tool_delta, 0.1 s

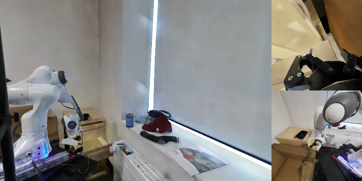R -615 678 1279, -30 72 63, -95 -25 -16, 86. Camera 540, 0 13 99, 100 -2 0

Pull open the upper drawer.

R499498499500500500500
